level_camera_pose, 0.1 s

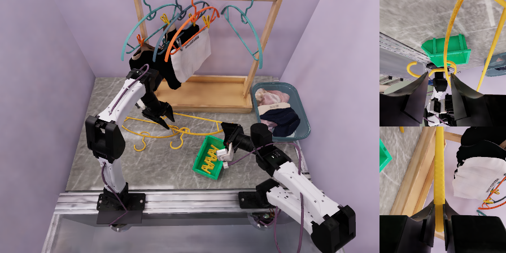R 146 730 446, -76 35 55, -33 -93 14, 10. L -84 752 477, 30 95 -11, 55 -7 84, 35. Camera 954, 1 85 52, 100 -1 0
R536683362424535555467407514010 L479688369530595489555493584035

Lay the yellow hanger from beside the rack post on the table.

R536685361423535553467406513000 L480687370531594487553494585036
